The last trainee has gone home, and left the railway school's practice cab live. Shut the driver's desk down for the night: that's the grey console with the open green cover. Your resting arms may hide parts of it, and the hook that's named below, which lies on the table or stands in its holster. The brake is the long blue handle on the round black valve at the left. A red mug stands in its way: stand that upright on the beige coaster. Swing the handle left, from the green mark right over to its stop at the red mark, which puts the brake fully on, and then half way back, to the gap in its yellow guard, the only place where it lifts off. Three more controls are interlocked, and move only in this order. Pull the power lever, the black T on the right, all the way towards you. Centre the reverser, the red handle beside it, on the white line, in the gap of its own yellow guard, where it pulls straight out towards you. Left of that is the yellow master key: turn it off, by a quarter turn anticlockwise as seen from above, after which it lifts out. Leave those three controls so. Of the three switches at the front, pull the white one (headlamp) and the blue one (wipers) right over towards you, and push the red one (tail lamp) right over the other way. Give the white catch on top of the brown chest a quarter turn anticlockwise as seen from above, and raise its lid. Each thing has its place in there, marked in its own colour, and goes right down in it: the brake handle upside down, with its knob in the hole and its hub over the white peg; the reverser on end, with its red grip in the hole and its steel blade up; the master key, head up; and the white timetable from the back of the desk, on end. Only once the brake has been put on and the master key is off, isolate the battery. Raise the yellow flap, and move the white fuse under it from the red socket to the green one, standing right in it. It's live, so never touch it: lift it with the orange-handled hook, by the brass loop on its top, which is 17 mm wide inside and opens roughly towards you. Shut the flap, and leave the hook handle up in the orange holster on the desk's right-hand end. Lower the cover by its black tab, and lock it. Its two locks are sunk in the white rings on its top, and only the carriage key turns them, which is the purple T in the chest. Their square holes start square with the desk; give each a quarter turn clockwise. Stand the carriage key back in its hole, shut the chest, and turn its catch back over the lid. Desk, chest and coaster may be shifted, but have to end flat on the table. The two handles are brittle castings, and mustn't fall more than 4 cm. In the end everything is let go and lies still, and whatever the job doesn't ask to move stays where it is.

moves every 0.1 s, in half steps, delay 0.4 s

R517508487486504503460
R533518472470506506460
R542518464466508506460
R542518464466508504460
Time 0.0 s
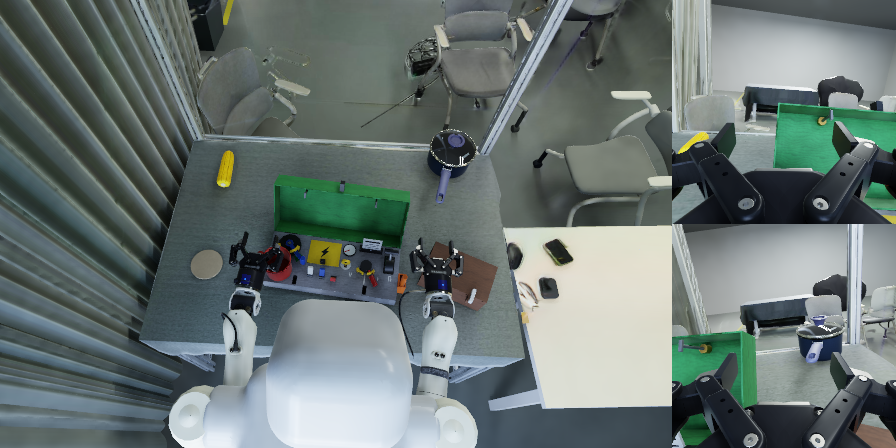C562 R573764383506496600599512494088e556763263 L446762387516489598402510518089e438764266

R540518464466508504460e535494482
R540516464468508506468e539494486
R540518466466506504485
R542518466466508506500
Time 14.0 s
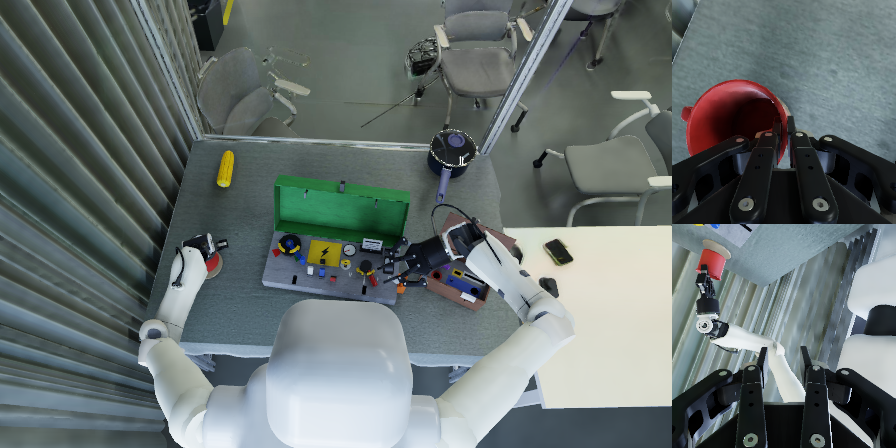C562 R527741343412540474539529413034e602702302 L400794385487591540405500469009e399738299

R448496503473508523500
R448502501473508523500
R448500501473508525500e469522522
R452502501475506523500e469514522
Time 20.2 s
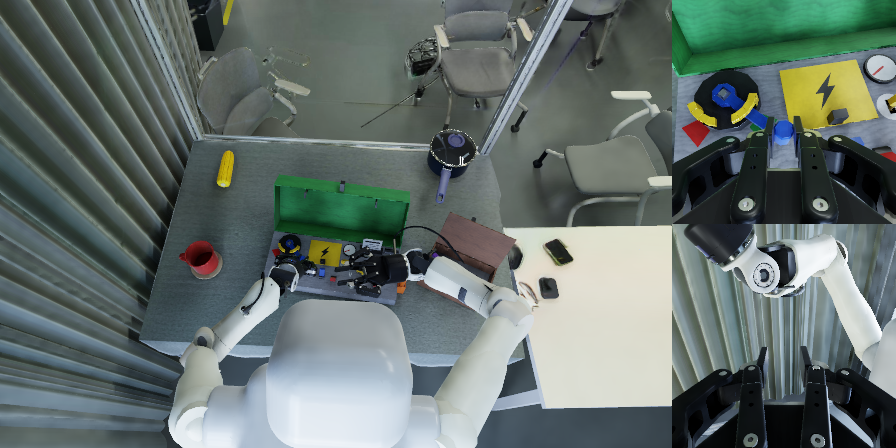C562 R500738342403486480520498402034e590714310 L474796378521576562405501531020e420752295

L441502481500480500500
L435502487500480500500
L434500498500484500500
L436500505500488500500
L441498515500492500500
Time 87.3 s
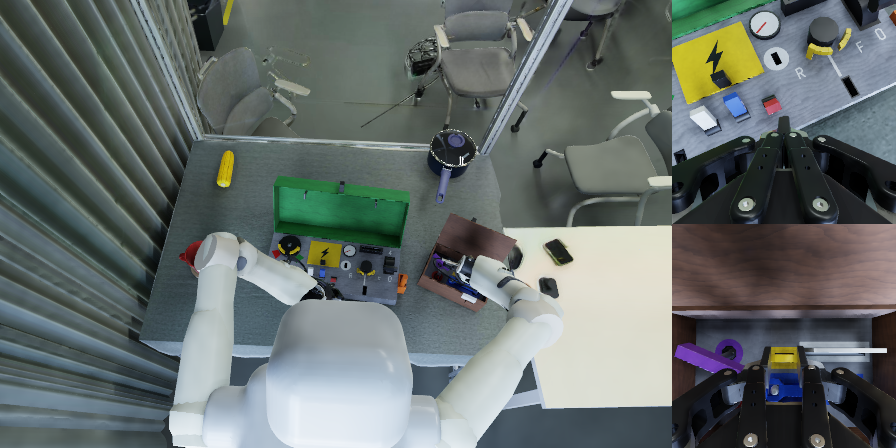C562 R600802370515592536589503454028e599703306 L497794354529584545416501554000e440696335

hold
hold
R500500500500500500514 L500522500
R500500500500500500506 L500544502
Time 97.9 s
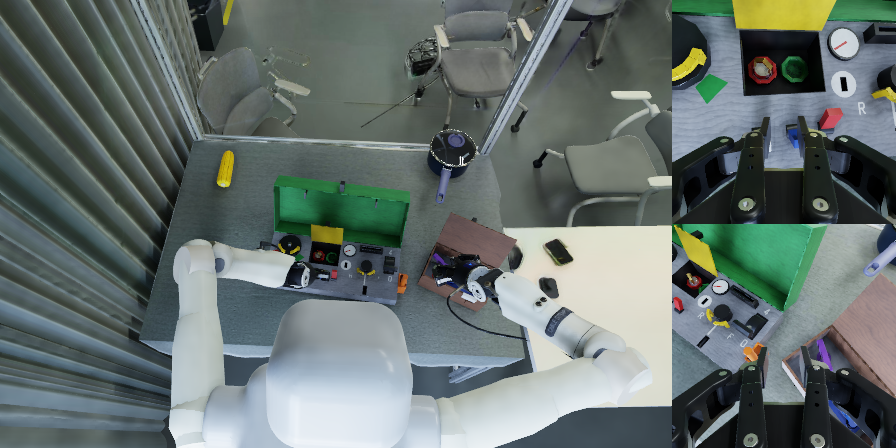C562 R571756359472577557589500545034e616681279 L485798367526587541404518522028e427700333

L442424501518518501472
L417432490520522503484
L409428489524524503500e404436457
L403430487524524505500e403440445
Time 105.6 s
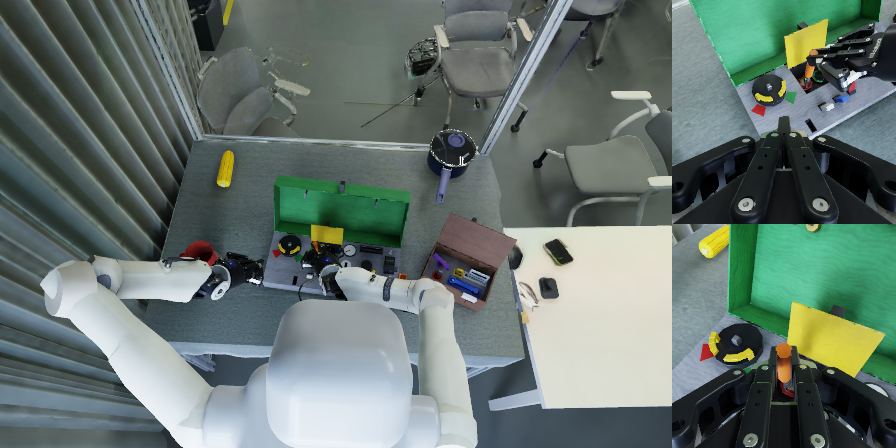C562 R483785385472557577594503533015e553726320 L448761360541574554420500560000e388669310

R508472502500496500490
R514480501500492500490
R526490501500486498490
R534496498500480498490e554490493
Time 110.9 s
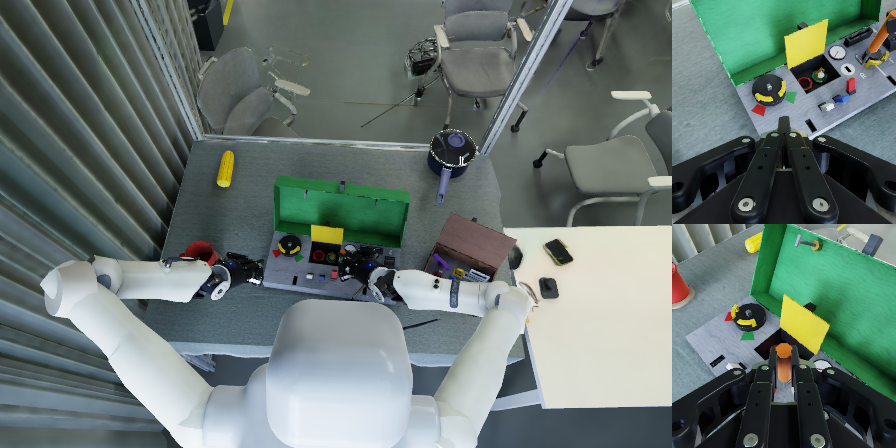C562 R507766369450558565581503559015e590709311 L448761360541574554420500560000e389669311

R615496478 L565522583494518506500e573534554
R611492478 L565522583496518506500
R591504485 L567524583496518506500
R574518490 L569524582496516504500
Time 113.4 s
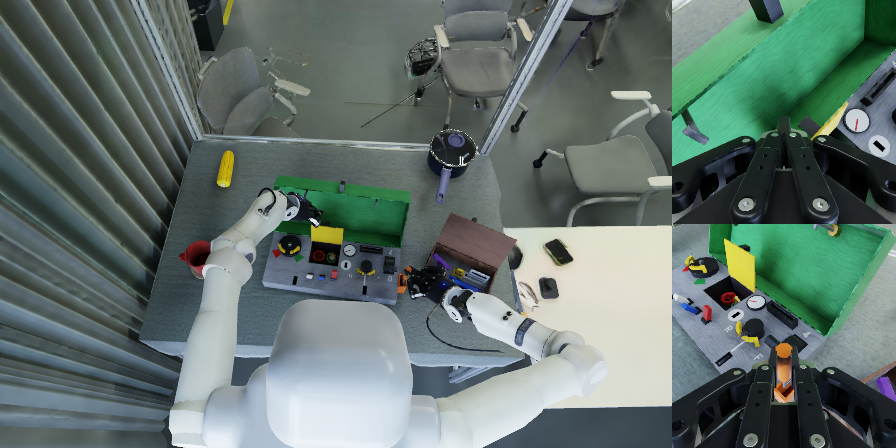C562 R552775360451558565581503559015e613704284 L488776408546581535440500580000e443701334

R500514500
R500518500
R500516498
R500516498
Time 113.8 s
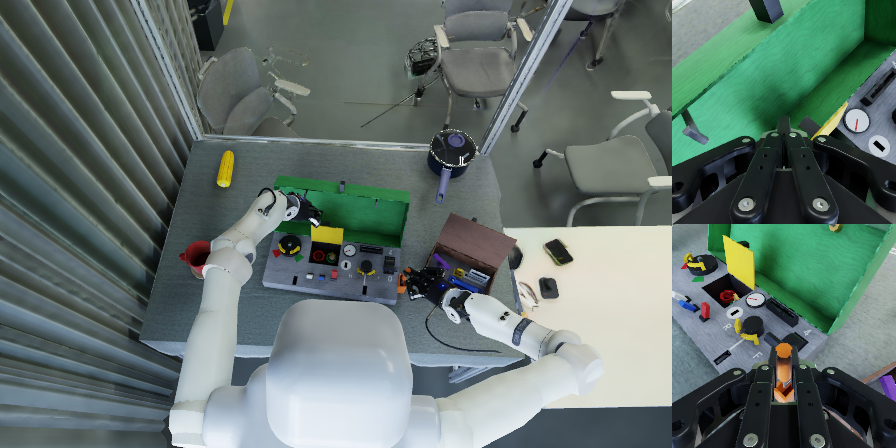C562 R552778360451558565581503559015e613705284 L488776408546581535440500580000e443701334

R500516500
R498514498
R500514498
R500518500
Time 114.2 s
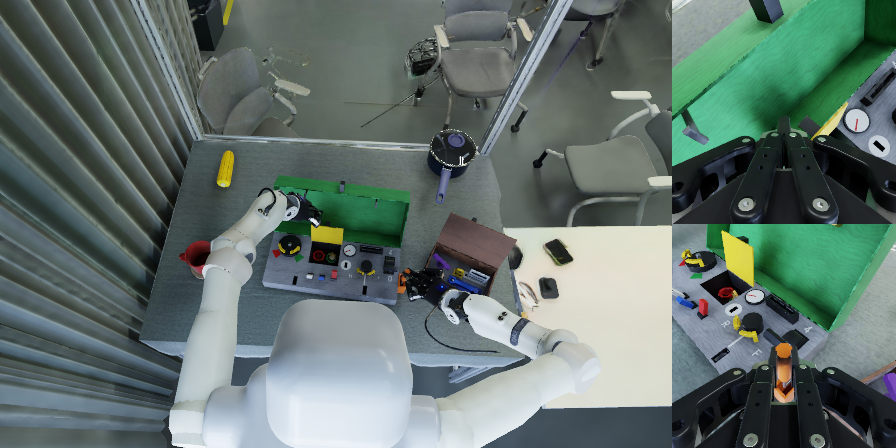C562 R552780360451558565581502559015e612706285 L488776408546581535440500580000e443701334

R500516500
R500516498
R500516498
R500514498
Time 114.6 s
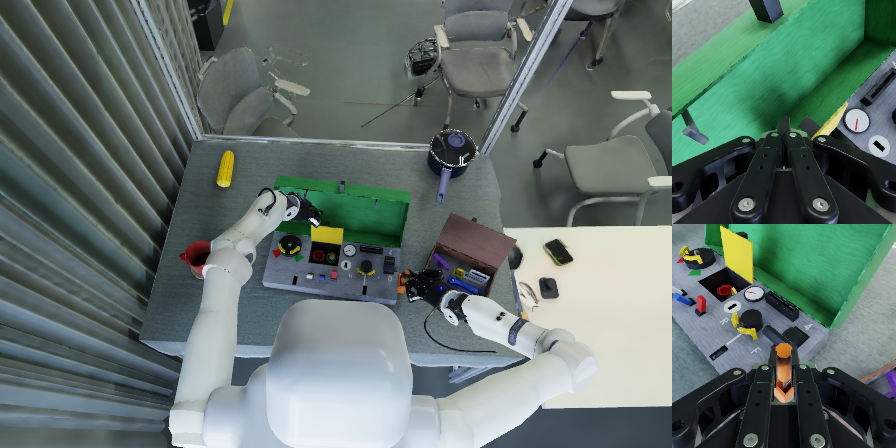C562 R552782360451558565581502559015e611708286 L488776408546581535440500580000e443701334

R500514500
R500518500
R498516498
R500516498
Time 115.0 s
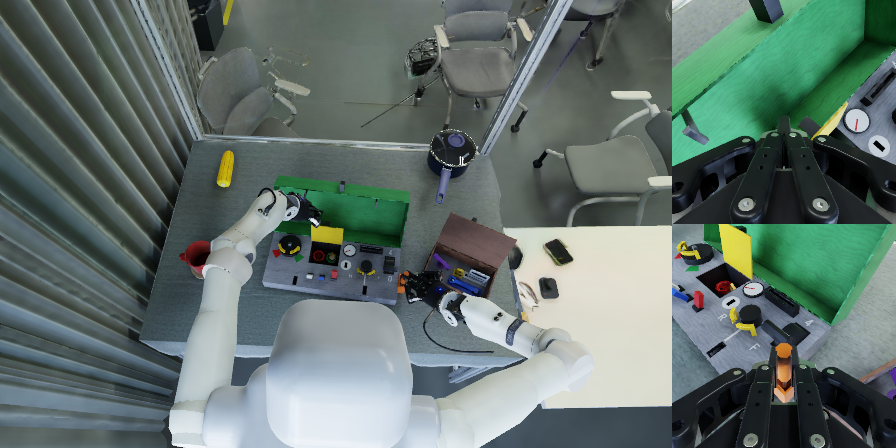C562 R552785360451558565581503559015e611709286 L488776408546581535440500580000e443701334

R500516500
R500514498
R500514498
R500518498
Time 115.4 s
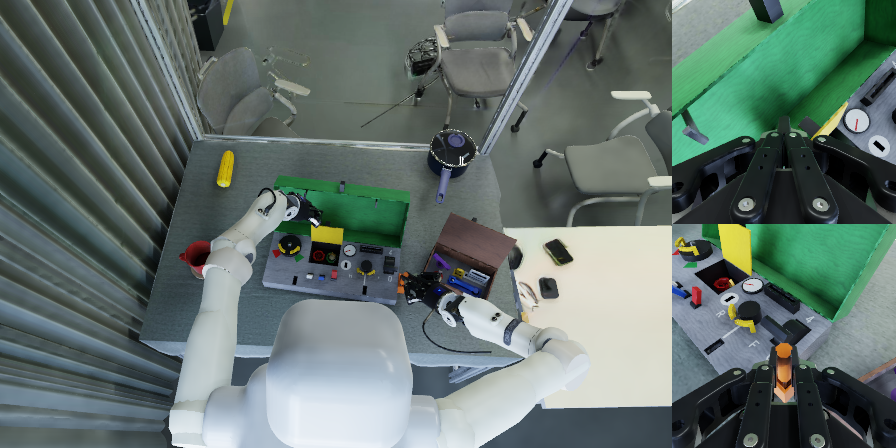C562 R552787360451558565581503559015e610710287 L488776408546581535440500580000e443701334

R498516498
R498510498
R498504500
R498504500
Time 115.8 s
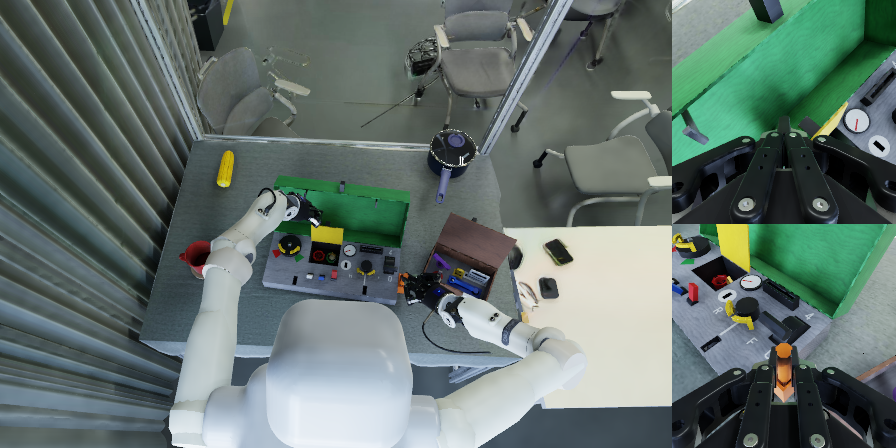C562 R552789360451558565581502559015e609712287 L488776408546581535440500580000e443701334

hold
R500500500
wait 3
R500500500500500500516 L500528492
R500500500500500500516 L499558486
R519472481500500500514 L495566478
R538444460 L495554476
R559434475494498492500 L495532476
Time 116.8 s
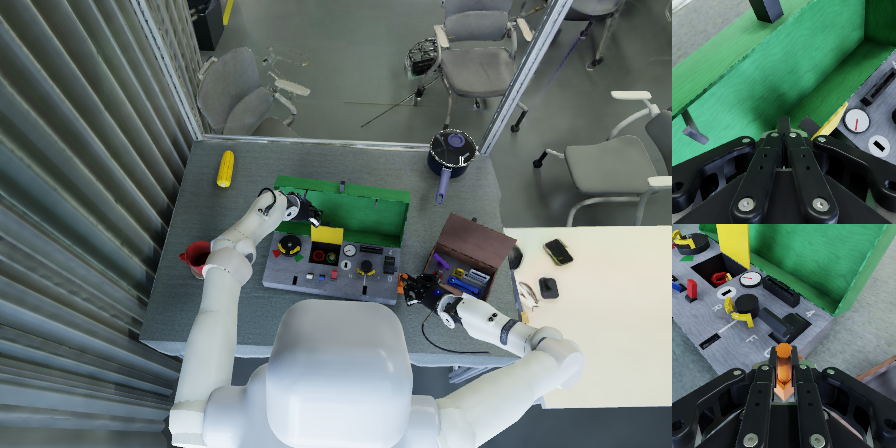C562 R552790360451558565581502559016e609712287 L488777408547581535440500580000e443701334

R562436497489494487500 L493520472
R567426522489494485500 L490506464
R572426530487492483500 L488498455
R566432535491494484500 L487502449
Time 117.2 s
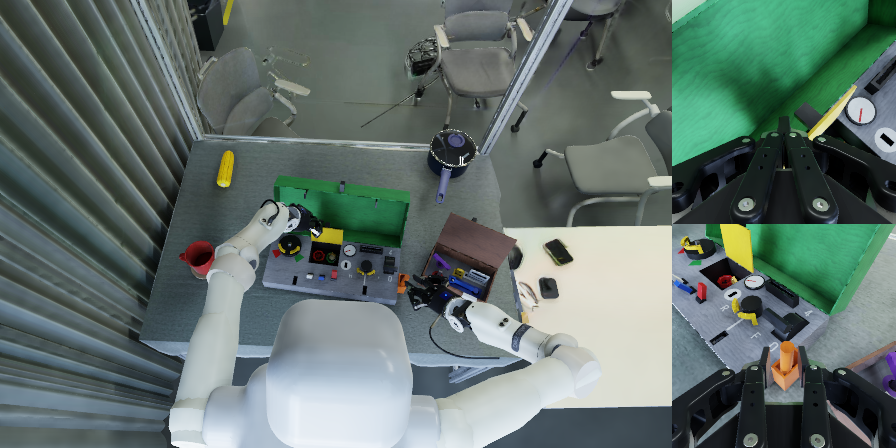C562 R557784355451559564580503559030e613706282 L488787404547581535439500580000e442706333

R558442531491496486500 L487508449e454482498
R543456524493496490500 L487520451e462498496
R535462522496496492500 L490528454
R521480511 L492540458
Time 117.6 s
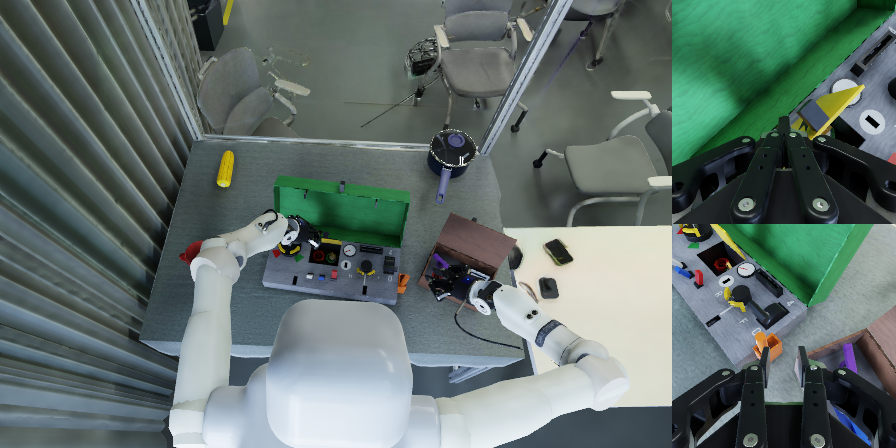C562 R570771357454571553577502564030e617696278 L487790396547581535439501579000e436701334

R506492508 L492548462
L492546470
L493540478
L497526490
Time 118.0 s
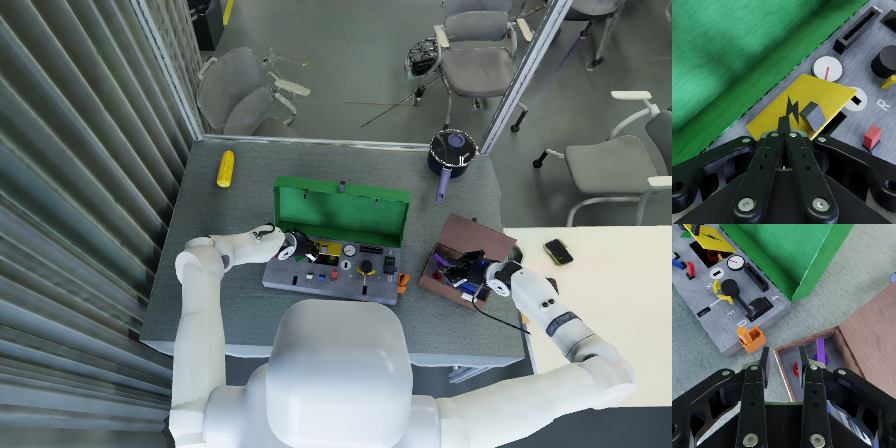C562 R578763361457577547574500567030e617692278 L485794387547581535439500580000e430700334

L498518496
L498508500
L498506496
L498464496500500500538
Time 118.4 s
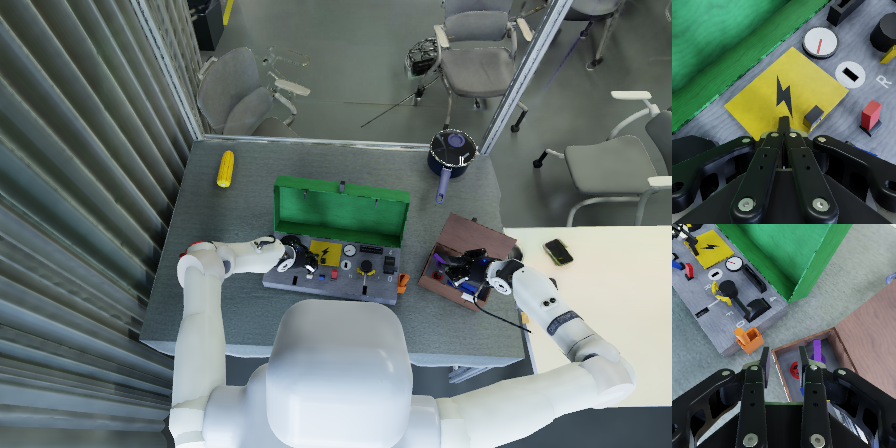C562 R578763361457577547574500567030e617692278 L484802381547581535439501580000e429704333

L500422496500500500538
L502404508502500500529
L506414506502502500509
L500436506
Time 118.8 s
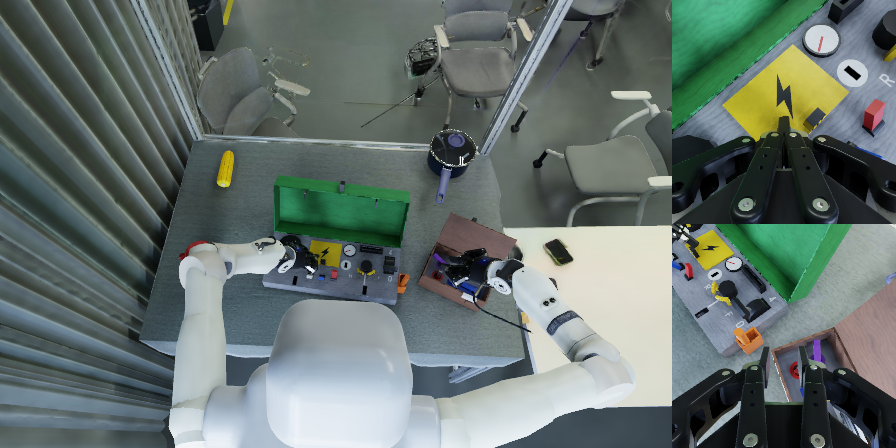C562 R578763361457577547574500567030e617692278 L485802381547581535440501580005e429704333

L500448506
L500472504
L500488504
hold
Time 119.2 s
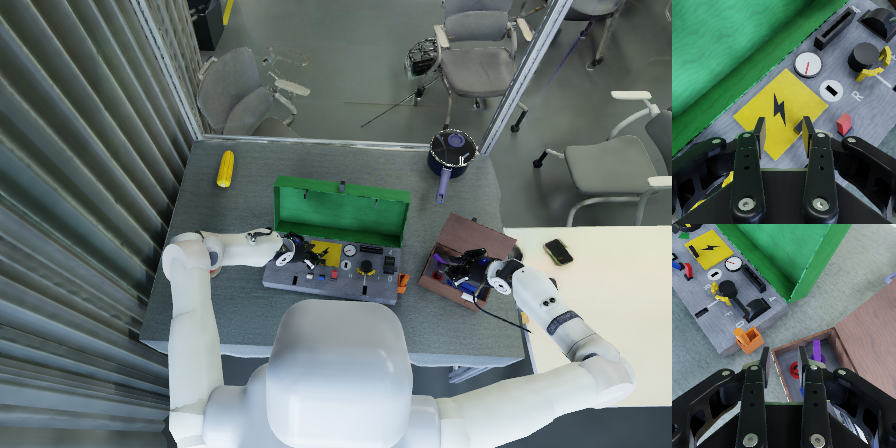C562 R578763361457577547574500567030e617692278 L485786380547582534440501580038e425692334

hold
hold
hold
hold
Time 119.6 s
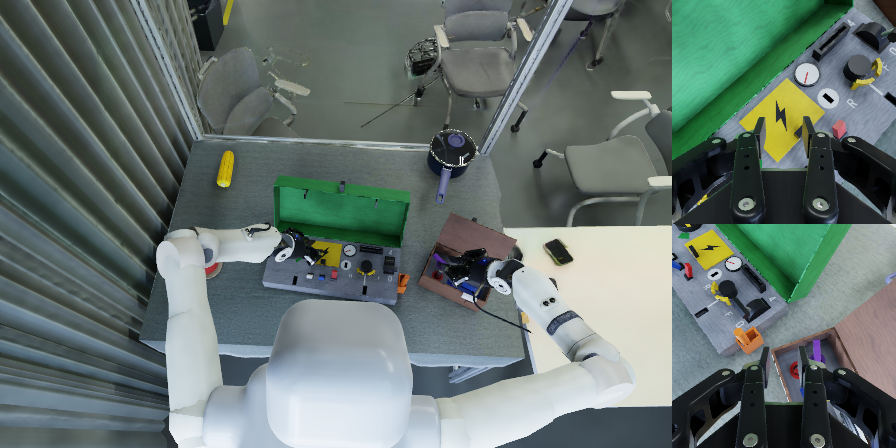C562 R578763361457577547574500567030e617692278 L485781381547581535440500580038e424689333

hold
L506498502e500504500
L526492509506502496500e504512500
L553484519511504489500e508526502
L576476528515504483500e512540501
L588466537519502479500e516552499
L588458543521498477500e518560497
L581452552523492475500e518566495
L563450559523486473500e520568491
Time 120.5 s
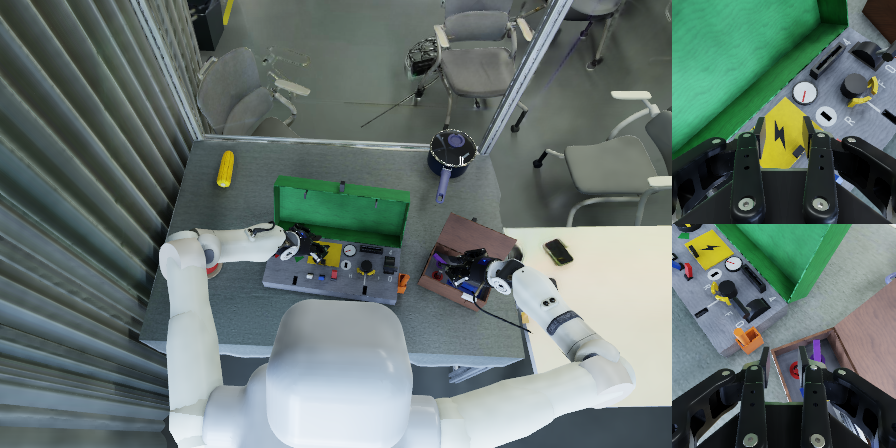C562 R578763361457577547574500567030e617692278 L493778384551577539441498581038e425692333

L539452564519480475500e519568487
L516458569517476477500e517568483
L492470567513472477500e517566481
L471486562507468482500e515560479
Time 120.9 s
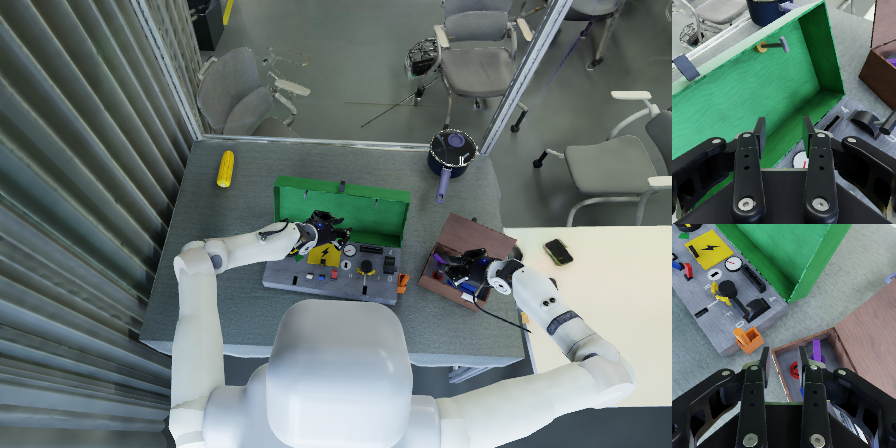C562 R578763361457577547574500567030e617692278 L509767396561559552438494578038e428703333

L459500552503470486500e513552479
L456508540501474488500e511544481
L459514528500478492500e507534486
L477514515500488496500e505520490
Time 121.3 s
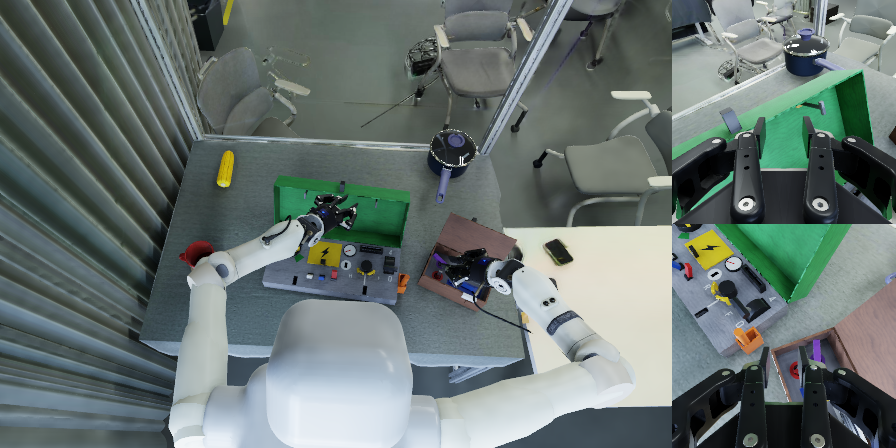C562 R578763361457577547574500567030e617692278 L511758410558542570424496565038e431716330

L492508504e504508496
hold
hold
hold
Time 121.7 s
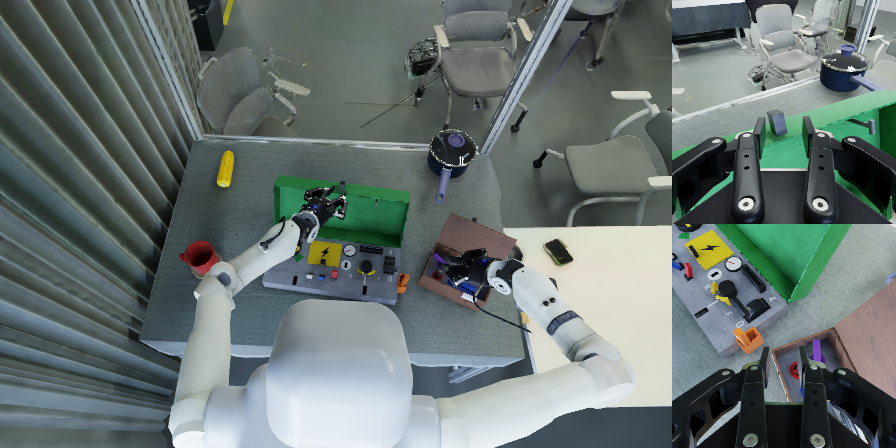C562 R578763361457577547574500567030e617692278 L502758419548537580414501551038e433723327

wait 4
L511510515
L520520531
L524520537498502500500
L524518537
L513510523500500500462
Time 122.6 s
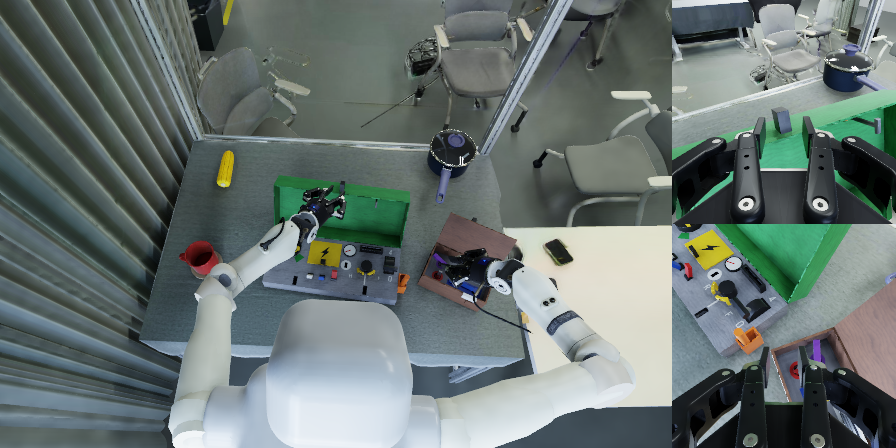C562 R578763361457577547574500567030e617692278 L502759419547537580414501550038e435724326

L506502506500498500462
L502500500500500500476
L506500498500502500478
L504500498500502500478
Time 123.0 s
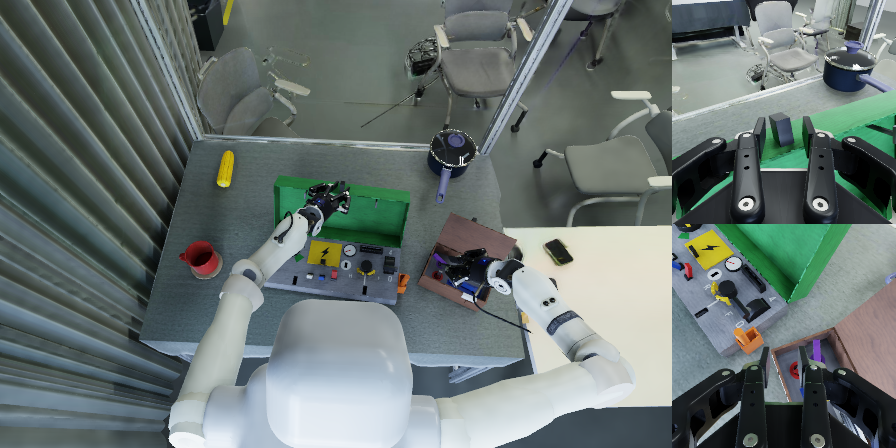C562 R578763361457577547574500567030e617692278 L506764426548537579414501552031e448722327

L504500498500502500478
L501486478514502497490
L498474456528502495490
L497472442534502494490
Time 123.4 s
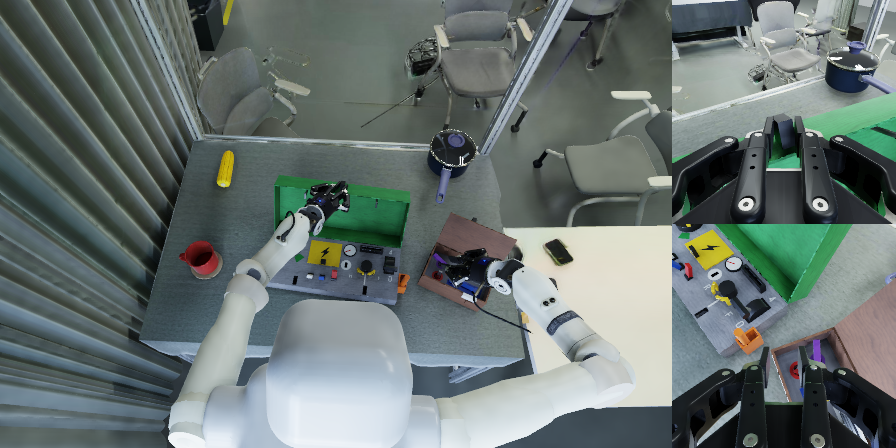C562 R578763361457577547574500567030e617692278 L506764427548537580414501551023e449722327

L495476442534502494490
L497480440534502494490
L497482438534502496490
L497486438534502496490
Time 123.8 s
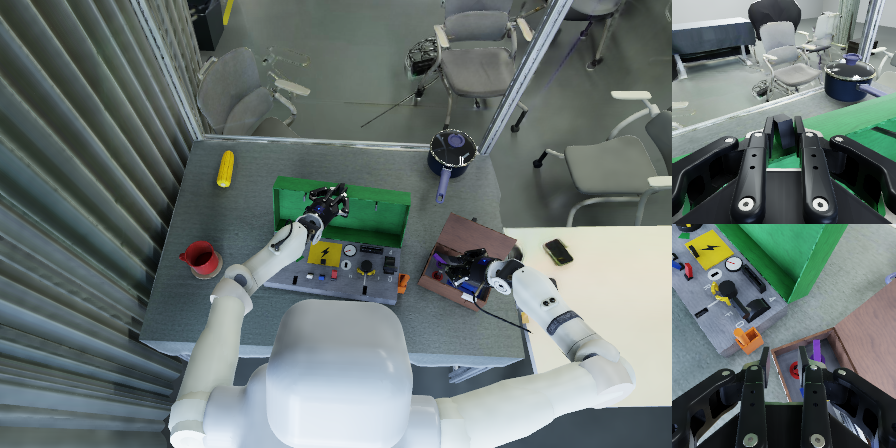C562 R578763361457577547574500567030e617692278 L505761422548525584414496550022e440726325

L497490438534504494490
L500496462520502497514
L503500484506502500513
L504500496500502500511
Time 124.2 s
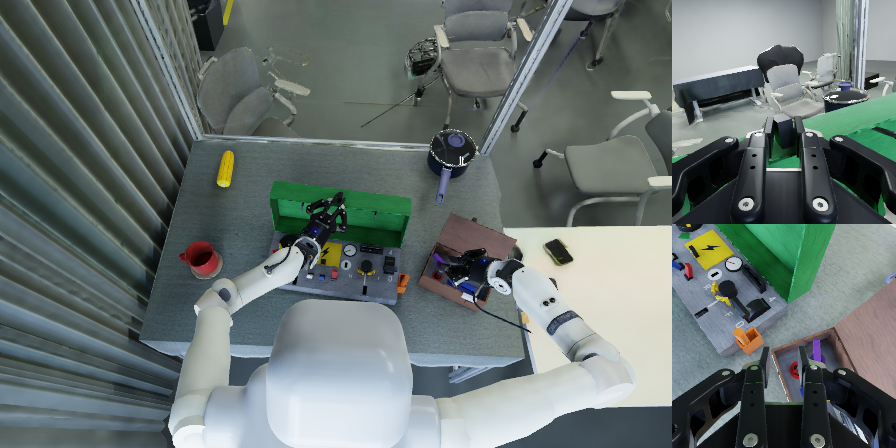C562 R578763361457577547574500567030e617692278 L503756410548502588413487548022e430734320

hold
hold
hold
hold
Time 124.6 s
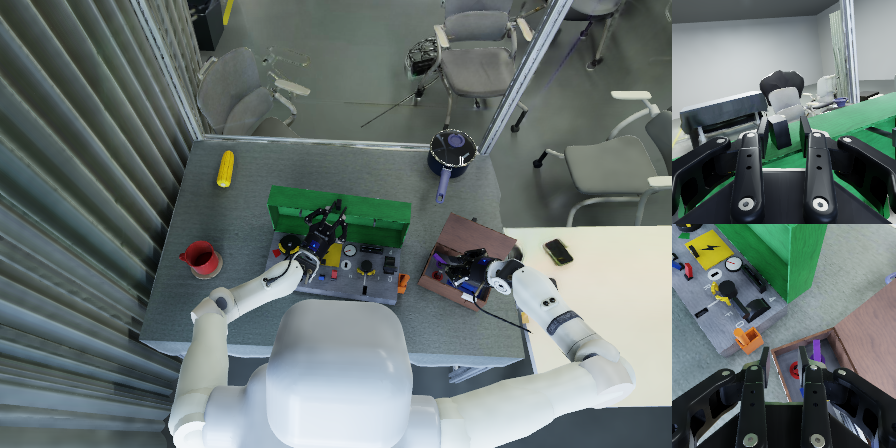C562 R578763361457577547574500567030e617692278 L504755404549491586414483547033e428738316

L498490502486500507500
L500480502473502511500
L500468504473504511500
L500466504473504511500
L500468506471504512500
L501468510471504512500
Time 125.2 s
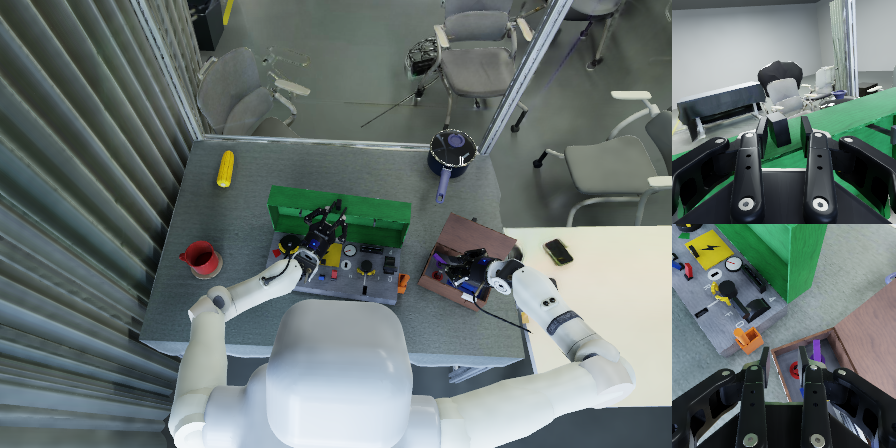C562 R578763361457577547574500567030e617692278 L503755404550500587414484549034e426735317

L503472518473502511466
L503476526473502511466
L506484532473504511479
L506484536473504511500
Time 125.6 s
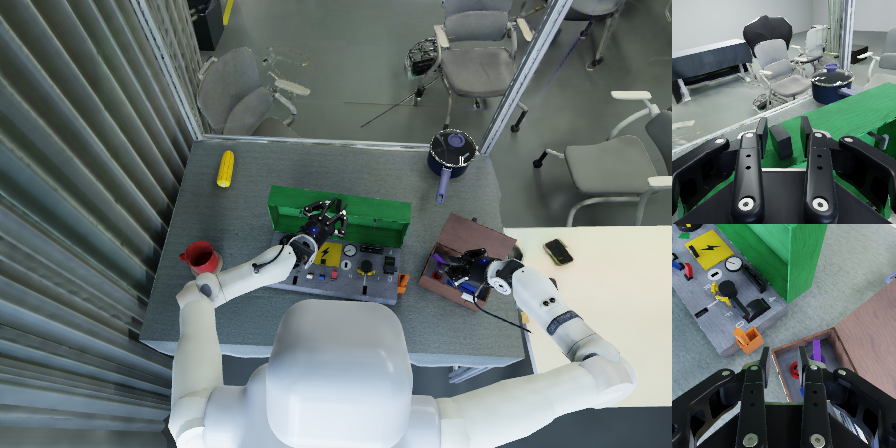C562 R578763361457577547574500567030e617692278 L503751404551524583417489555034e422726323

L508488536471502514500
L508486538471502514500
L510486536473502511500
L508486534474502509500
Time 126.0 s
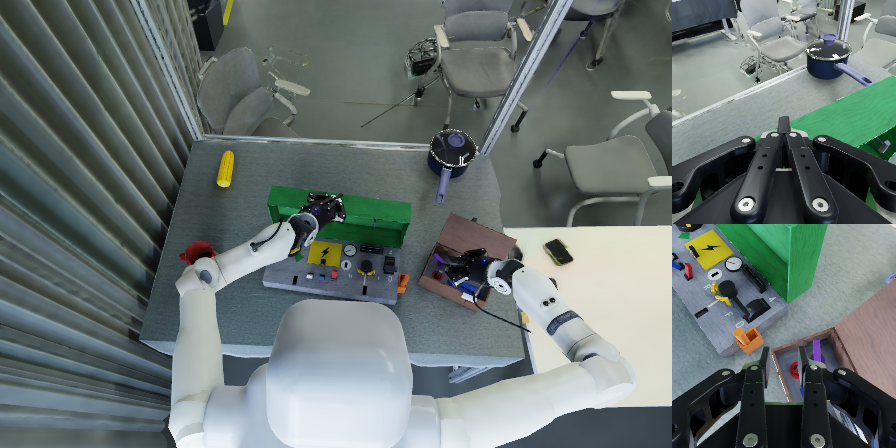C562 R578763361457577547574500567030e617692278 L504749408549547573419494558000e425716328

L507488520486502505500
L505490510
hold
hold
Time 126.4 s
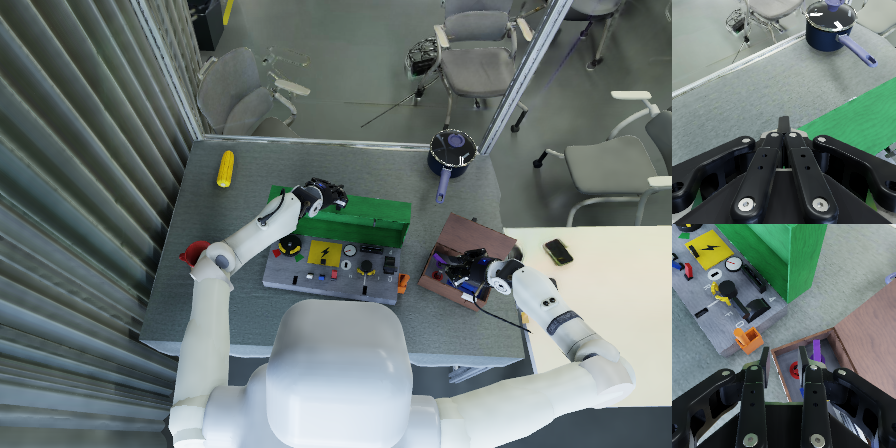C562 R578763361457577547574500567030e617692278 L504749415545567559421500561000e435707333

hold
hold
hold
hold
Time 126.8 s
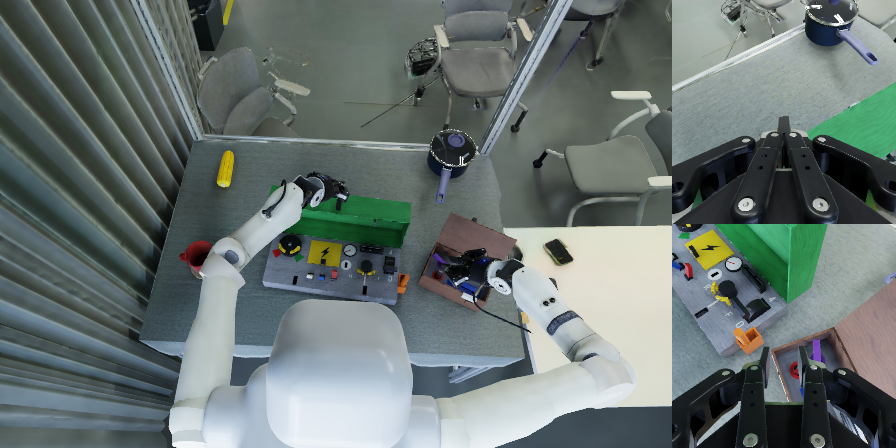C562 R578763361457577547574500567030e617692278 L505748417545569557421501561000e440705334

L502520496
L502542492
L499544486
L499528482
L492508466502504500500
L487500451
L482500425504506498500
L483504403504508498500
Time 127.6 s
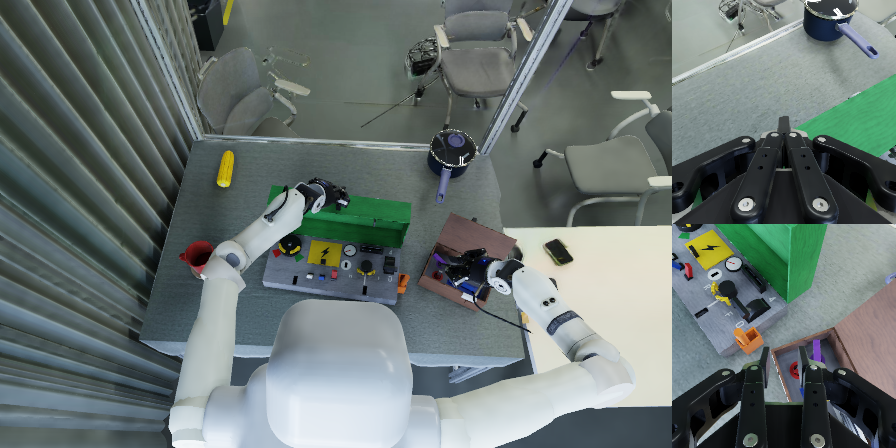C562 R578763361457577547574500567030e617692278 L506753415545569557421502561000e439707333

L478522395500510498500
L476530395500510498500
L476544395502508498500
L476554397500508500500
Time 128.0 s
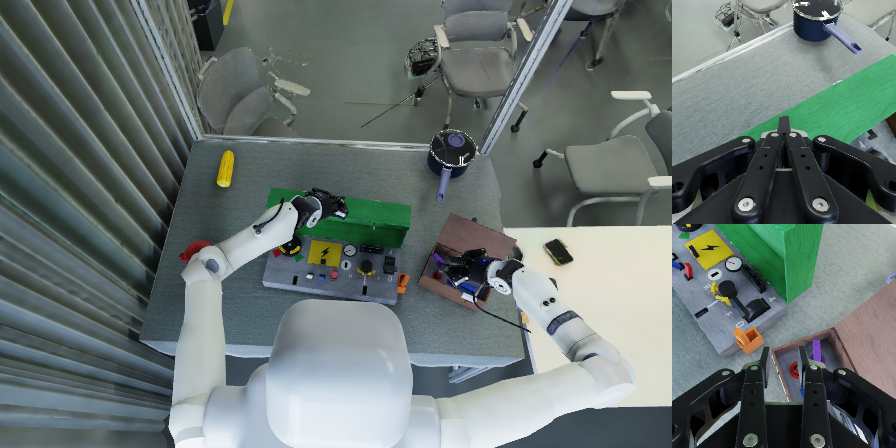C562 R578763361457577547574500567030e617692278 L504751403548566558423501564000e427710331

L477568403500510500500
L479570409502510498500
L479580413500508498500
L484584417500508498500
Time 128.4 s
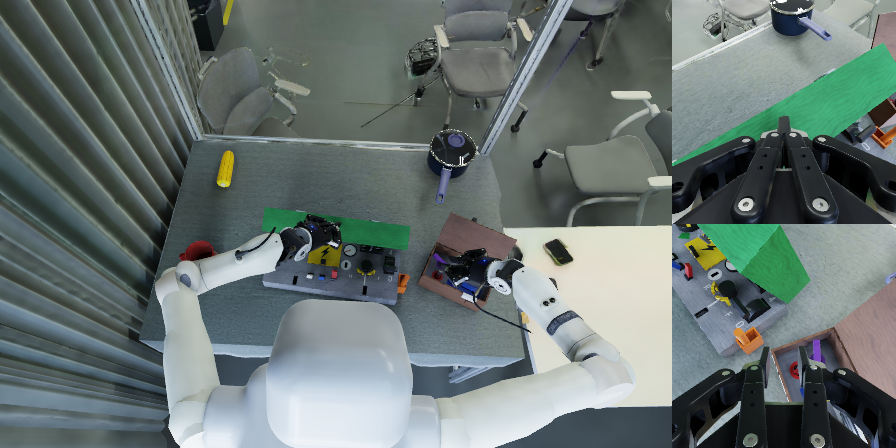C562 R578763361457577547574500567030e617692278 L502754383555562556428501569000e413716324

L486588425500508498500
L486592429500510498500
L487590439500510498500
L487588451500506498500
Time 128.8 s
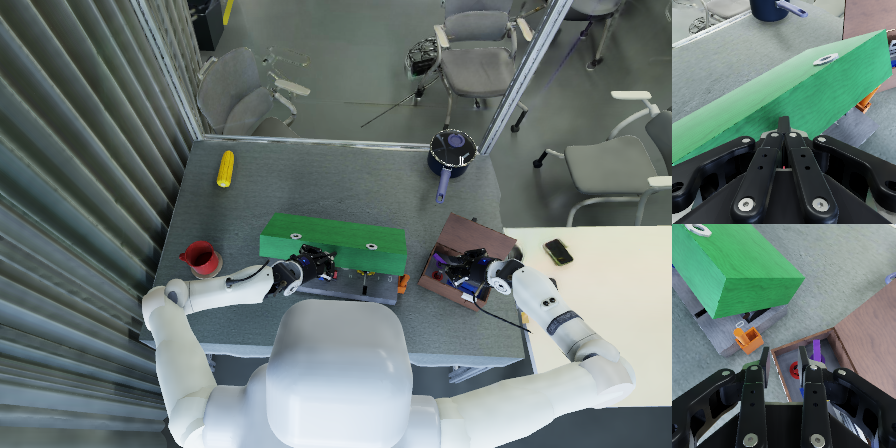C562 R578763361457577547574500567030e617692278 L499767366560559554433500574000e404723316

L490572466500504498500
L495558472498504498500
L497536486
L498526492
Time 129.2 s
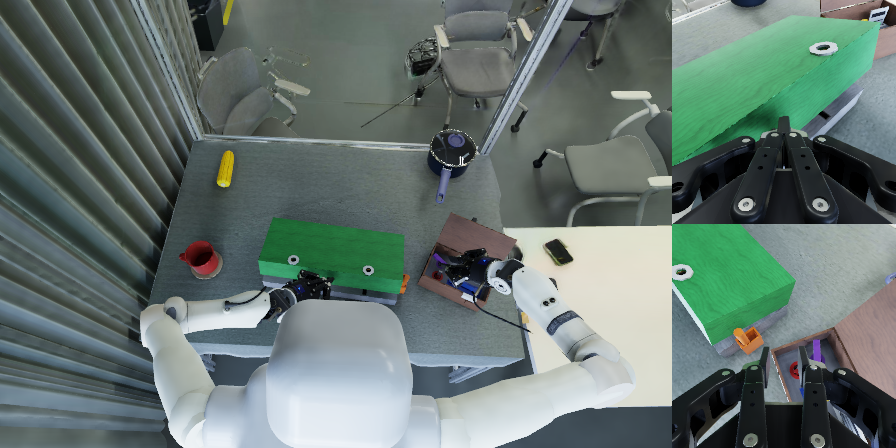C562 R578763361457577547574500567030e617692278 L497783354565556551438500578000e401731309

L500514496
L500508496
L497480490
L497458486
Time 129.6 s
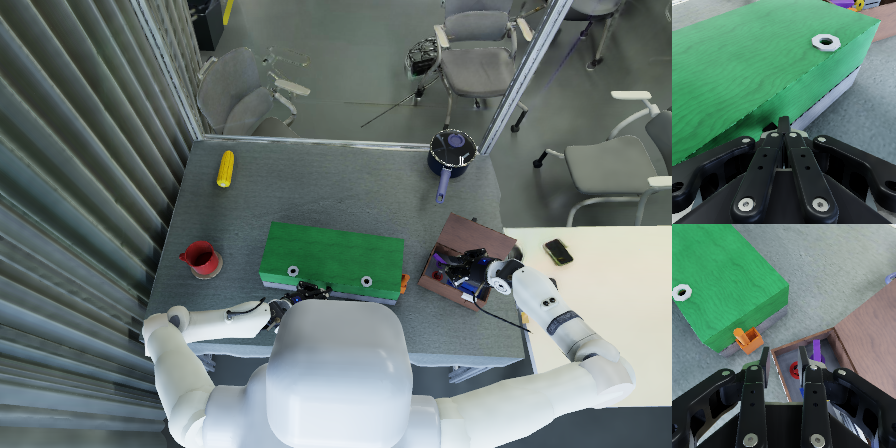C562 R578763361457577547574500567030e617692278 L496793350567555550439502579000e401735305

L497450490
L498454492
L496464492
L498470494
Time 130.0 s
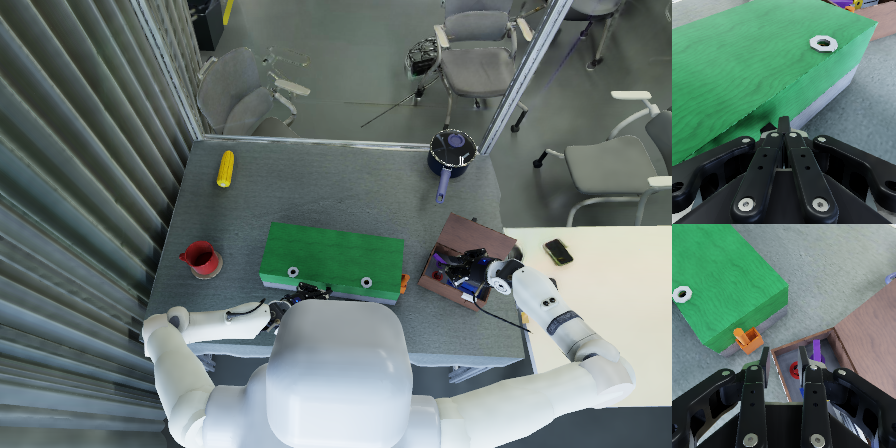C562 R578763361457577547574500567030e617692278 L496791349567555550439502580000e401735305

L498484498
L498494500
hold
hold
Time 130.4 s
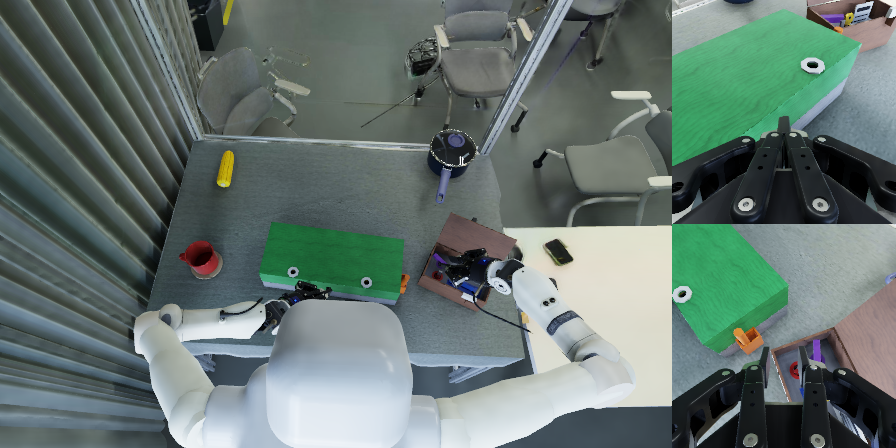C562 R578763361457577547574500567030e617692278 L496783347567555550440502580000e398731306

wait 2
R511528527498502498500 L462476500
R523558557496502496500 L426452500
R522574565494500494500 L406442507500498502500
R521574563492502494500 L406442507500496504500
R515580547494502496500 L403450515496488506540
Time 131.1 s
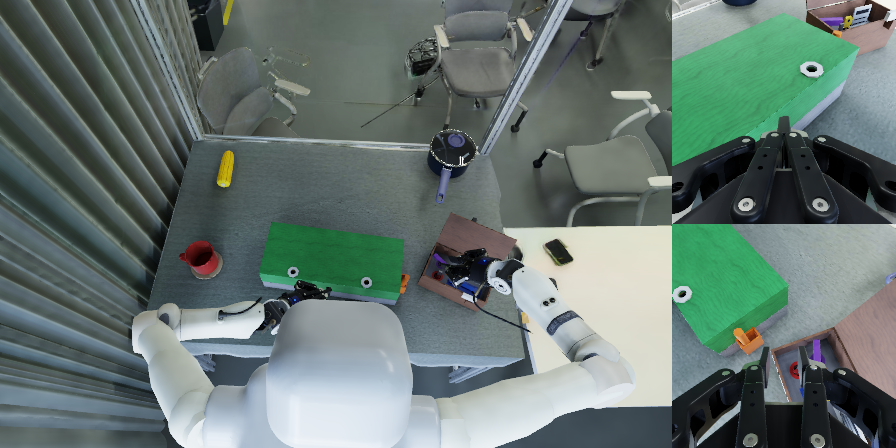C562 R579763362458577548575500566030e616693280 L494781346567555549440502580000e396729305

R508588534496500496500 L401456519492484508540
R503590512 L399462525491478511540
R498584500 L399468529489474511540
R500568494 L408476531487472513540
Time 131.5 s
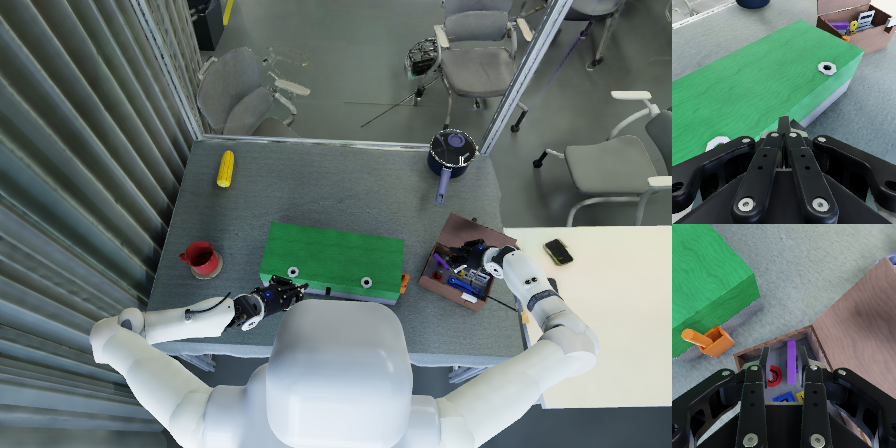C562 R584777375461580545576500565030e609700293 L477770347565557550438503578005e382717298

R498556494 L412478531487470513530
R500530498 L418480532487470513514
R500512496 L416482533487470515500
R502500500500500500470 L426482530489474513500
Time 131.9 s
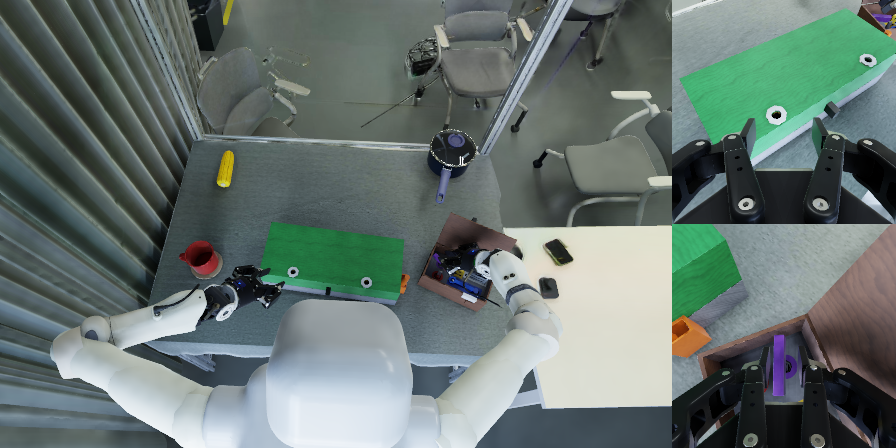C562 R585793378462581544576499565030e600710301 L456764351552566554426504567064e374706291

R500500500500500500470 L433484528491476511500
R500480500500500500482 L447488523492480506500
R500458498500500500489 L459490518494486504500
R502426502502500500489 L478494509496492504500
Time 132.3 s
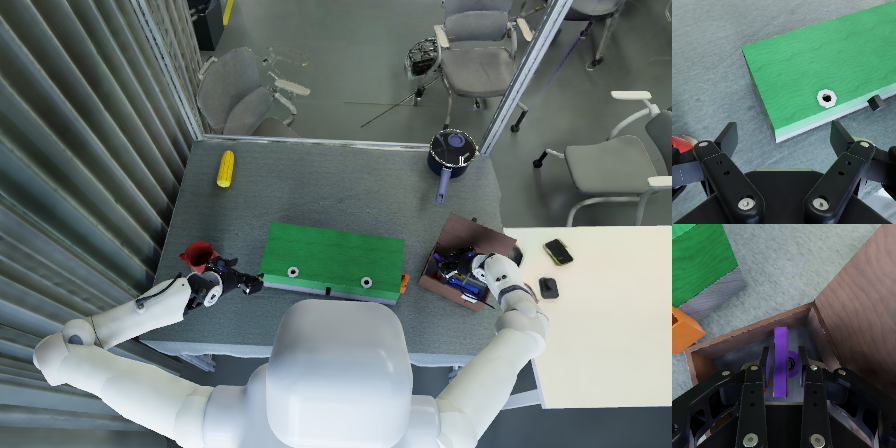C562 R585799378462582544576500566024e597714303 L439760357533577555413503549086e371700288

R504406504502500500489 L492496504
R504392508
R504388508
R502400508
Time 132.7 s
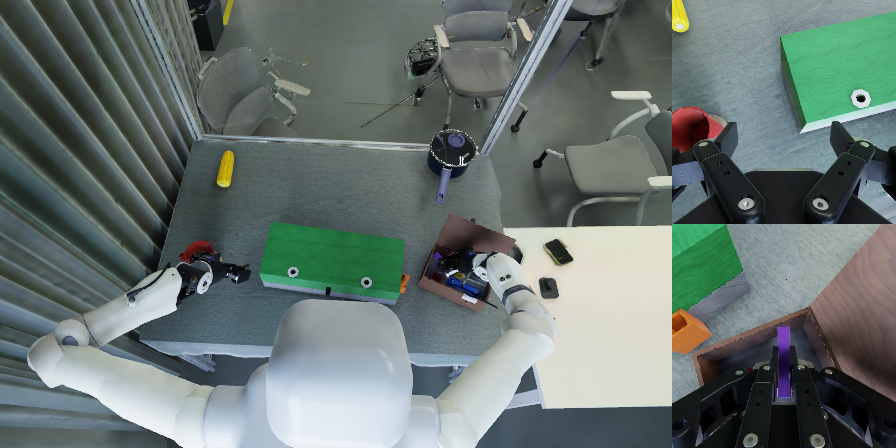C562 R584794377462582543575500566012e600710301 L429758360523581553407501538086e371697288

R502412506
R502432504
R502446504
R500470502
